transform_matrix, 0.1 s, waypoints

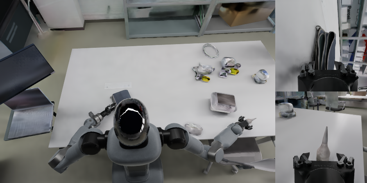R 203 -1011 44, 34 -82 -46, -93 -38 0, 80. L 435 179 44, 70 -64 -30, 22 -21 95, 58. Camera -196 -16 1339, 51 -2 -86, -6 -100 -1
right matrix: 0.170 -0.926 0.336 0.203 -0.429 -0.377 -0.821 -1.011 0.887 -0.004 -0.462 0.044; gripper: 0.080
left matrix: 0.678 0.217 0.703 0.435 0.735 -0.212 -0.644 0.179 0.009 0.953 -0.304 0.044; gripper: 0.058

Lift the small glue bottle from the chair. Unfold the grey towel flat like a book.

right matrix: 0.174 -0.927 0.333 0.206 -0.430 -0.375 -0.821 -1.023 0.886 0.000 -0.464 0.036; gripper: 0.075
left matrix: 0.679 0.220 0.700 0.437 0.734 -0.211 -0.646 0.176 0.006 0.952 -0.305 0.043; gripper: 0.057
